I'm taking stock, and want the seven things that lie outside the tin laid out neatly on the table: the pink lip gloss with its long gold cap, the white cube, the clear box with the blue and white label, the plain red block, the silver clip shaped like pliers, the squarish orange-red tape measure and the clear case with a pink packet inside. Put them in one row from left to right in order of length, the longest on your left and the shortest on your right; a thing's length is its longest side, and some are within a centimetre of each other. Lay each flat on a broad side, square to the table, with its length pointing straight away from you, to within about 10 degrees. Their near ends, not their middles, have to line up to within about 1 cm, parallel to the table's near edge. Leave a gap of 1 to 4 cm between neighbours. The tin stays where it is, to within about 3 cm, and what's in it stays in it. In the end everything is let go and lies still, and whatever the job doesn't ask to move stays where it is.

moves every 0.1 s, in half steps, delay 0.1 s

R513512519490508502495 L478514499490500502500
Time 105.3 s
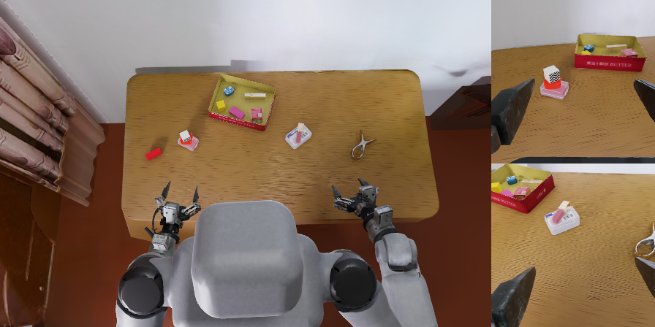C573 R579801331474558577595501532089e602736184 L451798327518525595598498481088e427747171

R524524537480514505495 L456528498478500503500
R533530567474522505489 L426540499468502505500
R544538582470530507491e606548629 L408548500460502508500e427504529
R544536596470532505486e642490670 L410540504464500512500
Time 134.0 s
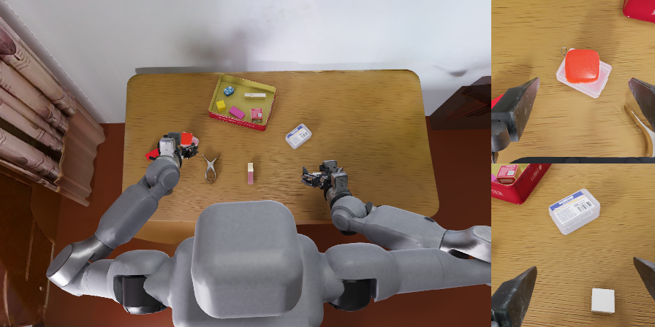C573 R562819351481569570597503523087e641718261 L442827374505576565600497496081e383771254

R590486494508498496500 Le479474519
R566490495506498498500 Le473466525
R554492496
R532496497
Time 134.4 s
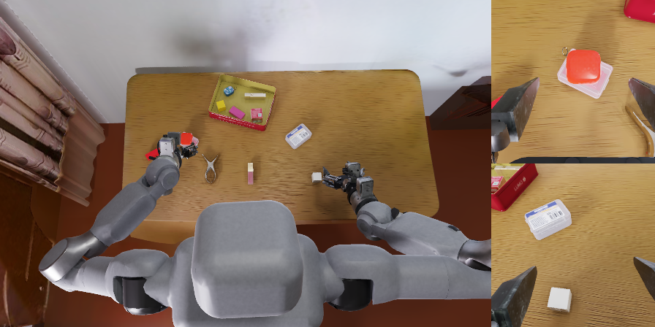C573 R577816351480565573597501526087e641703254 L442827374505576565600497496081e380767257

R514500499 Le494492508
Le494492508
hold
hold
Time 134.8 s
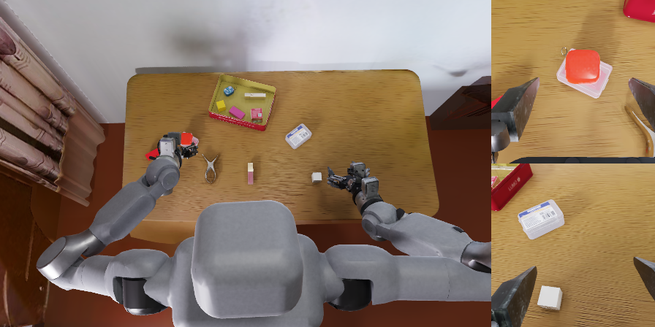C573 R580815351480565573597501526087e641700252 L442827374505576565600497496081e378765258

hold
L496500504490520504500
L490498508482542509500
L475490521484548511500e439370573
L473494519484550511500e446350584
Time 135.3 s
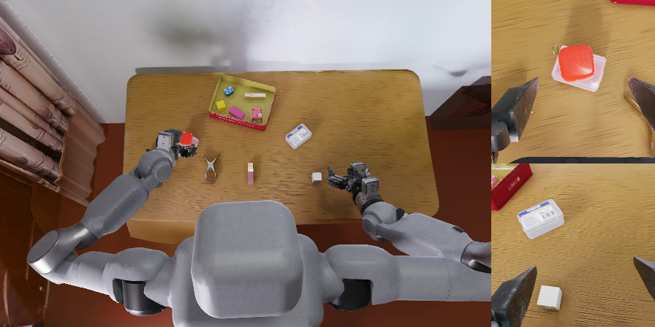C573 R580815350480566573597501525087e641700252 L442828374516581556597498476081e374756263

L471494519486552511500
L471494517488552509500
L473496515490552504500
L471496519494552502500
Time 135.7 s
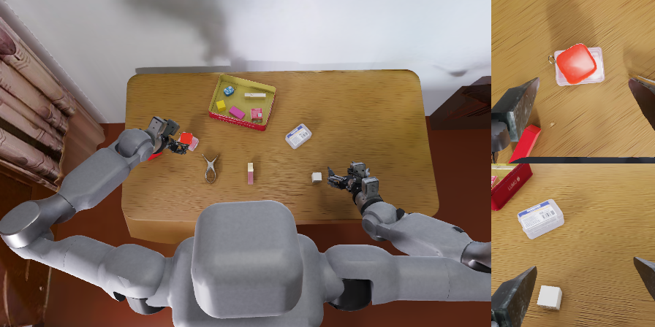C573 R580815350480566573597501525087e641700252 L440827376531587538580498440081e368734277

L475498519496550498500
L477498519496550494500
L475500519498550492500
L473502521502550492500
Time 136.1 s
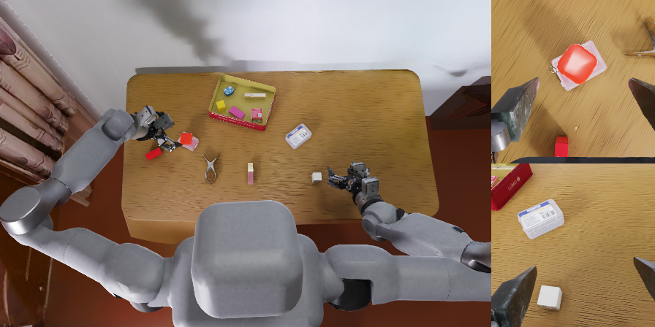C573 R580815350480566573597501525087e641700252 L437825378547586520549494413081e370729284

L475504519504550490500
L477506519505548486500
L483514517507546484500
L490522510507546482500
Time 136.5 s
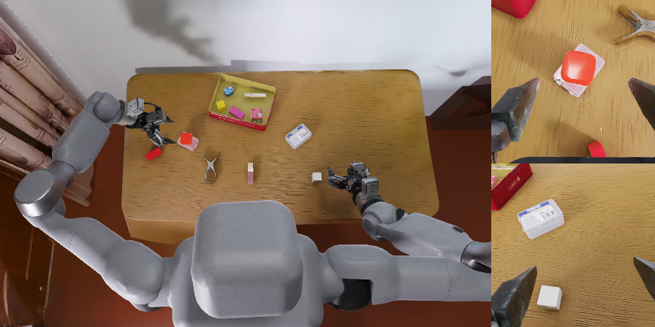C573 R580815350480566573597501525087e641700252 L435825380560580503512494401081e376730295

L492518504504524490500
L488510509
L494502502
hold
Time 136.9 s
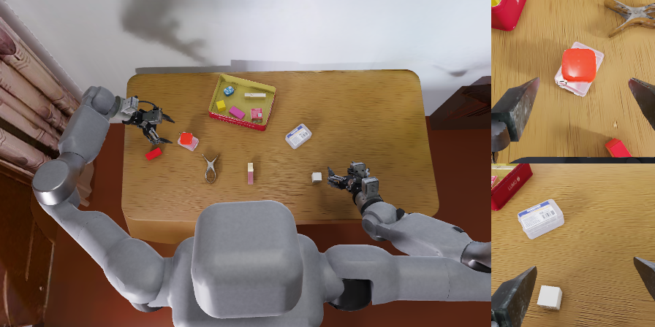C573 R580815350480566573597501525087e641700252 L433828381565576495496497400081e382735302

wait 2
L518520499
L534542501500502500500
L538552496
L530548497
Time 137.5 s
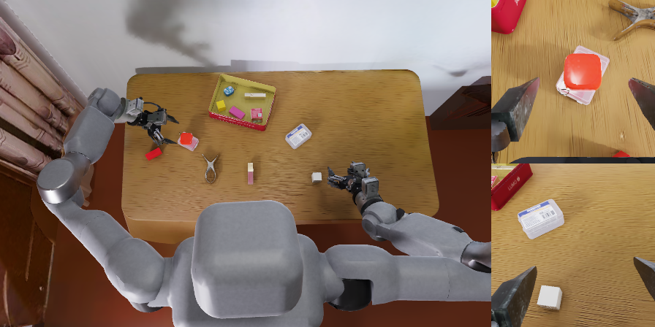C573 R580815350480566573597501525087e641700252 L438832381565576495496497400081e383737303

L518540497
L516532495
L512526495
L510522498
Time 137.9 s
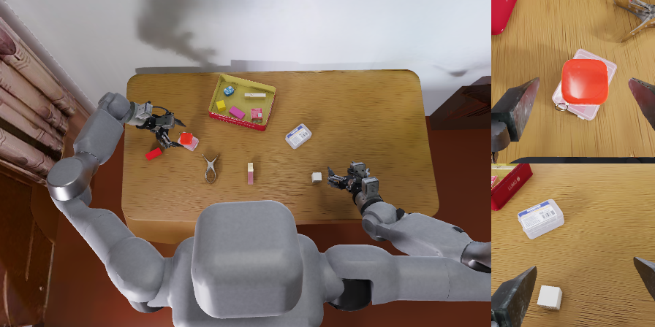C573 R580815350480566573597501525087e641700252 L442839381565576495496497400081e387740305

L508516498
L504514498
L502510498500502502460
L500506498500502502460
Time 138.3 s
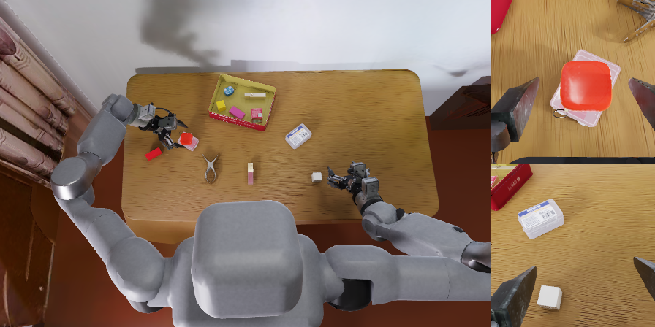C573 R580815350480566573597501525087e641700252 L444842381565576495496497400076e388741305

L500502498500502500460
L500502498500500500475
L500502498500500500482
L500502498498500500482
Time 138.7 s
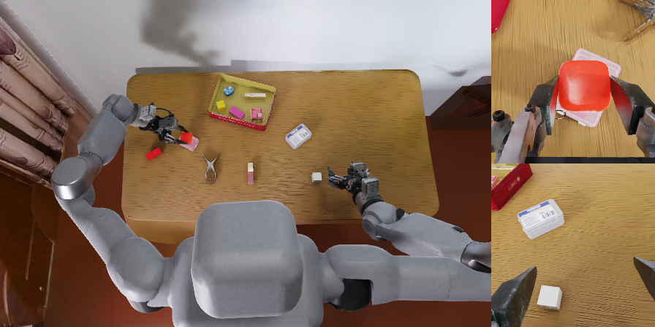C573 R580815350480566573597501525087e641700252 L444842381565576495495497400046e388742306

L500502498498500500482
hold
hold
hold
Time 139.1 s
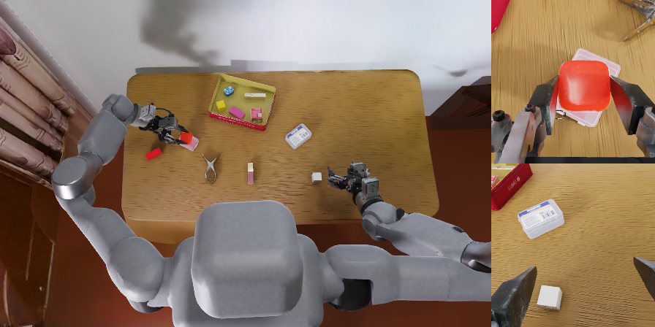C573 R580815350480566573597501525087e641700252 L444842381565576494495497400046e388741305

hold
L502480498
L502456498
L540444488
L579444479
L618466461502502498490
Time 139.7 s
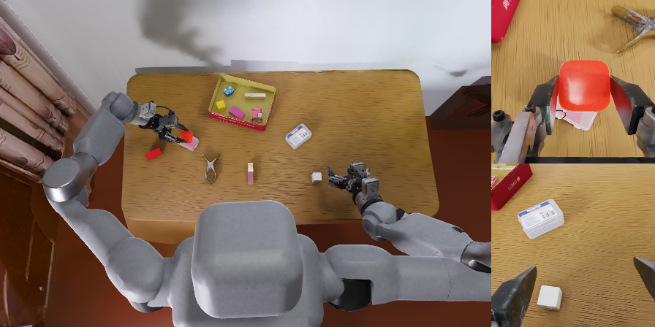C573 R580815350480566573597501525087e641700252 L448835380564576495497496400046e385738304

L628486456
L632500448500502500490
L630504448e512534497
L632504448500502498490e520542501
